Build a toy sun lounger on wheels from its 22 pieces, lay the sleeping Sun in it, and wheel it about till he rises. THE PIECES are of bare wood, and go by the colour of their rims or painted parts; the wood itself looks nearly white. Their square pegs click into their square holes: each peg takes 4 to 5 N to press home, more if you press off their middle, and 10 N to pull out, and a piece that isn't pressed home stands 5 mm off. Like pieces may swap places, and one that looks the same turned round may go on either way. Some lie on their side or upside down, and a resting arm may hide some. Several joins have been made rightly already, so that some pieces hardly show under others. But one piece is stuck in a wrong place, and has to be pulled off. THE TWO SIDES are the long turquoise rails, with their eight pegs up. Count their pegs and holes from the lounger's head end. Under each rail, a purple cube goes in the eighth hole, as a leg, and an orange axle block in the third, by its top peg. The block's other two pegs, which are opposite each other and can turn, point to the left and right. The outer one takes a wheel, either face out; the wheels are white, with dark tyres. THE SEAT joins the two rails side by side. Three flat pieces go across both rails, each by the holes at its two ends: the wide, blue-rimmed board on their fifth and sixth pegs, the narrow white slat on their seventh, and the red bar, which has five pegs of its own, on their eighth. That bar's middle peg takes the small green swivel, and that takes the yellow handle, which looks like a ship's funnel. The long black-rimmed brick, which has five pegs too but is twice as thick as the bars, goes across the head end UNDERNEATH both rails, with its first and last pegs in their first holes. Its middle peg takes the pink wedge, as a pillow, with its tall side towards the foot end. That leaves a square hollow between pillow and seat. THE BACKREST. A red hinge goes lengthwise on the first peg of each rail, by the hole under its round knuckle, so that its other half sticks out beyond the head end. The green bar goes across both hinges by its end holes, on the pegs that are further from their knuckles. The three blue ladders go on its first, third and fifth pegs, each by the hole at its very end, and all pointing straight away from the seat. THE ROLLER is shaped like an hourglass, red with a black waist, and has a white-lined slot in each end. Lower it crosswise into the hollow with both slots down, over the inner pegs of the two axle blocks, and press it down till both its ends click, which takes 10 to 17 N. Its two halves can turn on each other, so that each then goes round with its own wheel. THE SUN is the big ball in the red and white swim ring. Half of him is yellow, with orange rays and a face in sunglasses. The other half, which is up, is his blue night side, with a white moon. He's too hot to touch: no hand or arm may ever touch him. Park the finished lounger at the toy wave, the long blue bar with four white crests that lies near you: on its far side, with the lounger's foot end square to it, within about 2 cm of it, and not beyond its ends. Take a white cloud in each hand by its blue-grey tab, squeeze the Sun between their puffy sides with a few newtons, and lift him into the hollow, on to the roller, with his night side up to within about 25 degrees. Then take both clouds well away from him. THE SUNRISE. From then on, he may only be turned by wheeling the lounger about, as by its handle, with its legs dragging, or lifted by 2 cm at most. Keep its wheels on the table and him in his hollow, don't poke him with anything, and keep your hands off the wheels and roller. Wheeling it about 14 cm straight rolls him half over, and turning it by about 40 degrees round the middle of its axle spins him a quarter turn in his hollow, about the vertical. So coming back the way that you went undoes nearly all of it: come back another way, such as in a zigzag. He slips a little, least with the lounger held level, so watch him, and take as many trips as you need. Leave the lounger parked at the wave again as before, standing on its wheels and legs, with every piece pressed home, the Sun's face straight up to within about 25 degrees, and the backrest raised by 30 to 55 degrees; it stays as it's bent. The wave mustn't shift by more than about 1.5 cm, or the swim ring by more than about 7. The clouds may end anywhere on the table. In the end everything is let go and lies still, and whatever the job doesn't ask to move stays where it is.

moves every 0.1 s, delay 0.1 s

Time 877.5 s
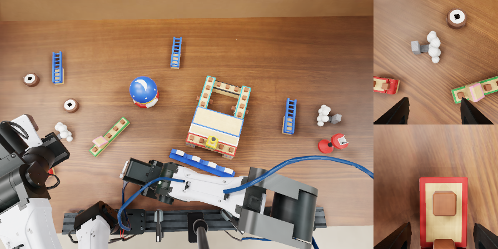C572 R469697271467594510528500596056 L410654290470582548584500554043

R502501502
R502501502
R502501502
R502501502
R502501501
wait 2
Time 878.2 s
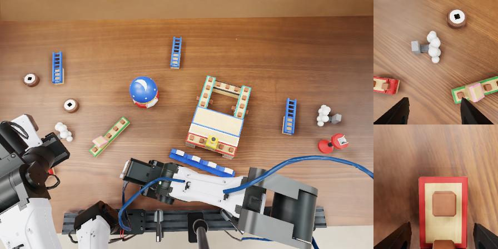C572 R470698271467594510528500596056 L410654290470582548584500554043

hold
hold
R500499500500499500460
R500499500500499500460
R500499500500500500466
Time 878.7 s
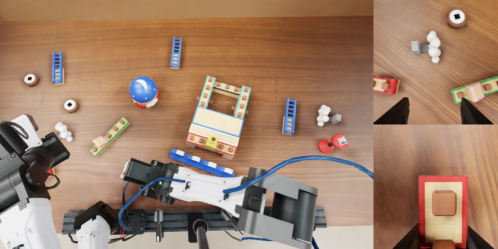C572 R470698271467594510528500596033 L410654290470582548584500554043

R500499500500500500470
R499499500500499500470
R499499500500500500470
R500495501
R500490501
R499481501
